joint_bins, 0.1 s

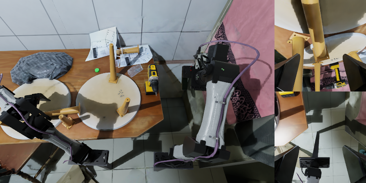R joints -12 85 111 -86 -6 -10, 275 -276 322, 50 1 -86, 0 -100 -1, 87. L joints 60 115 96 -74 18 -34, 232 491 118, 25 -19 -95, 97 11 23, 86. Camera -96 -26 891, 51 1 -86, 4 -100 1

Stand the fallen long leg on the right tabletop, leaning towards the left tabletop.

128 128 128 128 128 128 255 128 128 128 128 129 129 255
